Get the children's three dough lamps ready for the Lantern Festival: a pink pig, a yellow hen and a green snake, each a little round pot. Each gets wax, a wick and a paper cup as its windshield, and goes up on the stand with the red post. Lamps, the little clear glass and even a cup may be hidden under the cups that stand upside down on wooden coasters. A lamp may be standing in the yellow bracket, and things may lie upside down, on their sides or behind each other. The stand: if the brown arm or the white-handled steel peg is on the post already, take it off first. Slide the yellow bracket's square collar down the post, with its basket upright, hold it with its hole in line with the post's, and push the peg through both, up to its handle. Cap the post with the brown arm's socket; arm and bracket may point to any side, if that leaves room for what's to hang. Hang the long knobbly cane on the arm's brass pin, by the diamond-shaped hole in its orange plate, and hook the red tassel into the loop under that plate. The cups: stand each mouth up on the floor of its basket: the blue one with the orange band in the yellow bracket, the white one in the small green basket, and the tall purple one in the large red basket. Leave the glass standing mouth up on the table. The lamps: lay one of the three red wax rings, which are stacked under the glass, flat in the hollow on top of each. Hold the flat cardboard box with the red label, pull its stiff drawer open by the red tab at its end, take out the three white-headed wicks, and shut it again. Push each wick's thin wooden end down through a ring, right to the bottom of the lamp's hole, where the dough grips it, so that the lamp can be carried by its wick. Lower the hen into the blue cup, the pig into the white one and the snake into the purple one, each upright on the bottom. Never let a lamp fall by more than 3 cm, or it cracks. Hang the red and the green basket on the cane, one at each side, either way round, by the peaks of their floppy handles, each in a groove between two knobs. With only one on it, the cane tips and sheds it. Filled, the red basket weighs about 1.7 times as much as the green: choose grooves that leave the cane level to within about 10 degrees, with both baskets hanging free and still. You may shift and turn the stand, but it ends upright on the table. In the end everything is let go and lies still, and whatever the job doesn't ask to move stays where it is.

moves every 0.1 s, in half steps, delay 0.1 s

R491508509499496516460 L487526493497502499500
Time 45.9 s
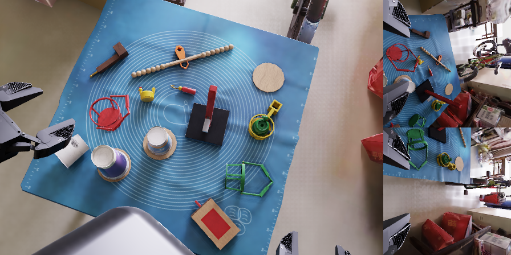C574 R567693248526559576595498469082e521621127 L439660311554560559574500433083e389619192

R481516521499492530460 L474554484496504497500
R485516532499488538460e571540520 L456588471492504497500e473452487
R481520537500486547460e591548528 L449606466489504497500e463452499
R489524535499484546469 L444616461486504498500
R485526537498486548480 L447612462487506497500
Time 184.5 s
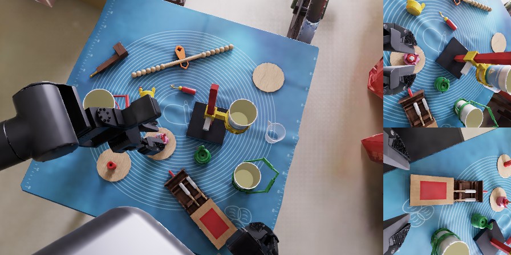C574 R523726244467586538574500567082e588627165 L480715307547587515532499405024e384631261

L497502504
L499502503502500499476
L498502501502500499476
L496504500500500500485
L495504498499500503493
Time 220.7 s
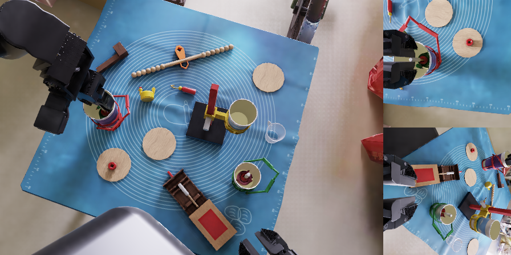C574 R533704245467574558587500550021e600603159 L444706325501600502406500534009e386592295

L496506502
L496512502
L498514501
L500514500
L502508499
L502504499
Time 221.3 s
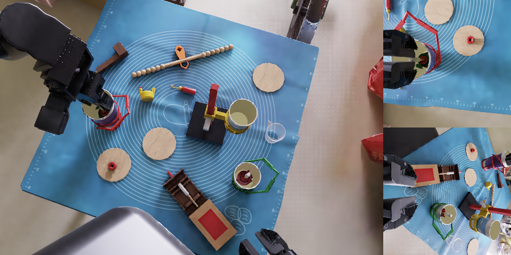C574 R533704245467574558587500550021e600603159 L443708326501600503406500534009e386593295

L501502497500500500514
L501502497500500500505
hold
L499504498
L499504498
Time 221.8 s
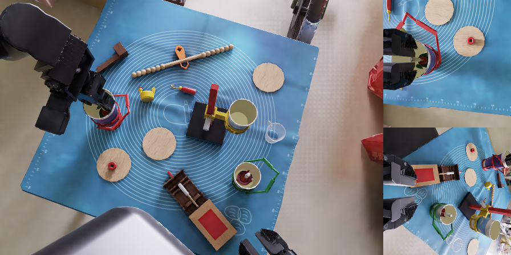C574 R533704245467574558587500550021e600603159 L443708326501600503406500534011e386593295

hold
L497504499
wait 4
L499502498
L499502498
L497504499
L497472499
L499440498
L506430508498494492500
L512440514494486485500
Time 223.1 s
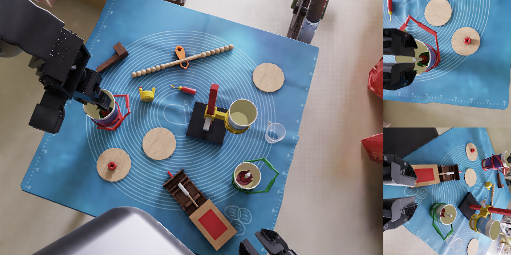C574 R533704245467574558587500550021e600603159 L443701325501600501406500533012e384591294

L513456520485472476500
L518464527480462470500
L512468532479458468500
L514470531478458466500
L511472530478456466540
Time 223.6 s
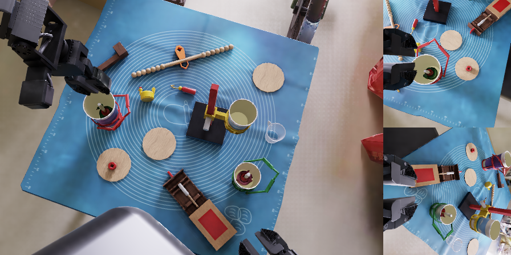C574 R533704245467574558587500550021e600603159 L447691329527596489404528503012e380588291

L511474526478456466540
L510476524476456467536
L510478524476456467518
L509482522478454471508
L508484520477454473500
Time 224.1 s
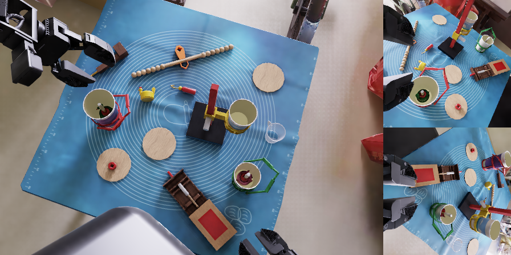C574 R533704245467574558587500550021e600603159 L452683336560579489425552458056e378589288

L509488518478452475500
L509492518479450477500
L512496510478450480500
L514498509477448482500
L513498507477448482500
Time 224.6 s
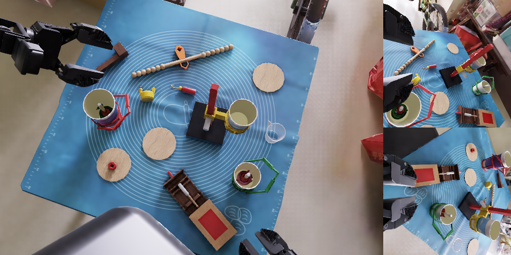C574 R533704245467574558587500550021e600603159 L455680342577563508465552422057e373589283

L513498507477450482500
L513502507477448485500
L513502507478448487500
L515504503476450488500
L513508504475448490500
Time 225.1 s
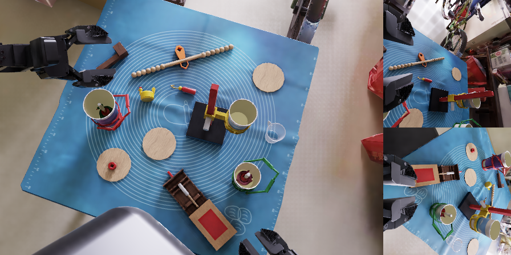C574 R533704245467574558587500550021e600603159 L458680346575557534515536408057e369587277

L514514502474448493500
L516516501472450494500
L518518500470452498500
L522516500470454498500
L523516502470454499500
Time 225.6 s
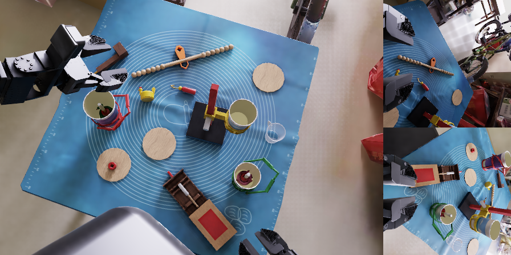C574 R533704245467574558587500550021e600603159 L459686347555566551560512421057e370587278

L521522501469454500500
L522526500464456500500
L520530499462458501500e533540530
L517534503462460501500e537546528
L512550494456456502500
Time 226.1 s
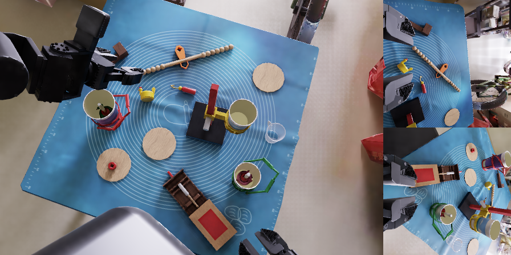C574 R533704245467574558587500550021e600603159 L463693347533582546587493451057e378593287

L514556488452462502500
L515556490452466502500
L514556497454468501500
L515560494454470501500
L511556495456472502500
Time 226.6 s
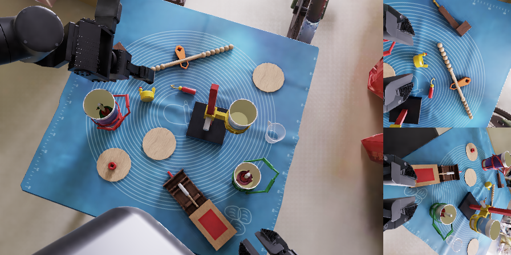C574 R533704245467574558587500550021e600603159 L465710343520597513598481489057e392603296

L510550493458476501500
L505538497470482502500e565540514
L505526502480486501500e551532508
L508514498490492498500
L502504499
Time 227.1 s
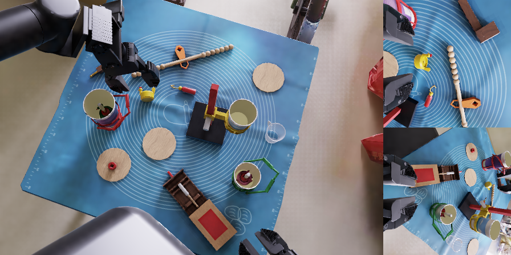C574 R533704245467574558587500550021e600603159 L466720341519598488598482511057e408612301

hold
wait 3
L507522501496496500500
L513544500493494499500
L515548494496498500500
L510542493
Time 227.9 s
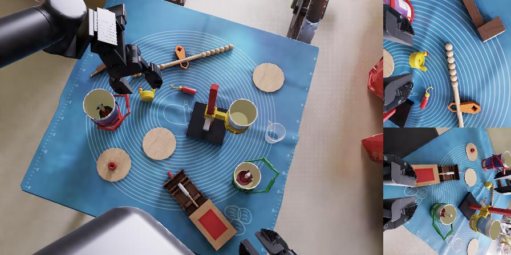C574 R533704245467574558587500550021e600603159 L468725341520597486597482514057e414615301

L505530493
L504524494
L501512497
L501504497
L502500499498500501460
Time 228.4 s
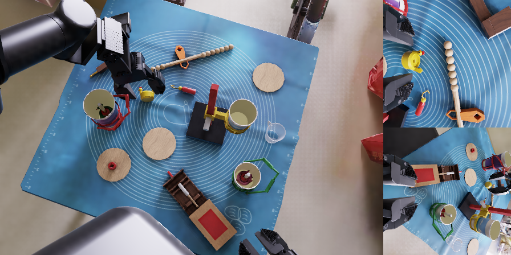C574 R533704245467574558587500550021e600603159 L469731340520597486597483514057e419618301

L502500499498500501460
L503500501500500500460
L503500501500500500462
L501500502500500500462
L501500502502500499462
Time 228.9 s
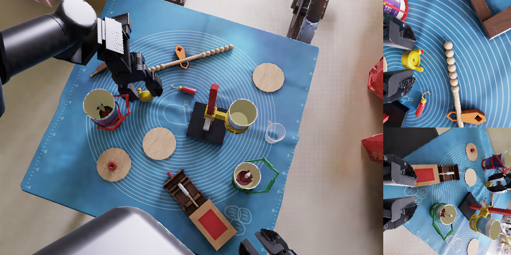C574 R533704245467574558587500550021e600603159 L469732340519597485597483515039e420618301

L503500501
hold
hold
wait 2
L498476501
L496452502
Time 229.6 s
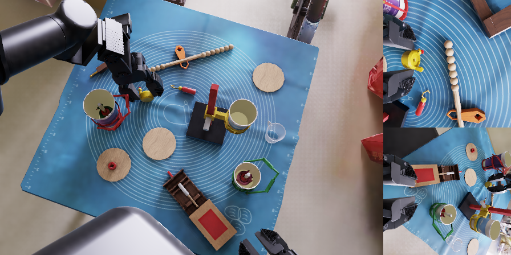C574 R533704245467574558587500550021e600603159 L470731340519597485597483514039e418617301

L497442508504502498490
L500442513507504496490
L496448522517508494490
L489454531528512493490
L489458526530514493490
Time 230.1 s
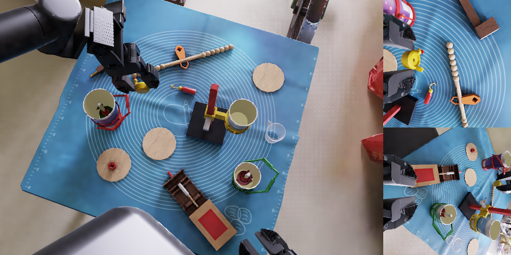C574 R533704245467574558587500550021e600603159 L468718343521598493598480508039e405611300

L493460517530516493490
L504466500528516493490
L511470490524512494490e452492473
L530470467523512493490e458498470
L542468451523512493490
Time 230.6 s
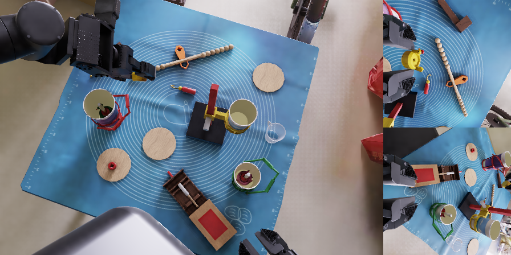C574 R533704245467574558587500550021e600603159 L468709345527595516596474490039e391606294

L557462431528516493490
L565456422532518493490
L564460415530518493490
L560464420528518493490
L552472431526516493490
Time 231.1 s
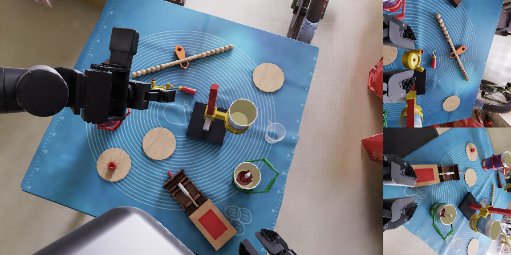C574 R533704245467574558587500550021e600603159 L485697327538584540591474467039e384607288

L543478440524514494490e499532480
L535492446521512494490e501534479
L525500453520512494490
L513518460521512496490
L507528465522512495490
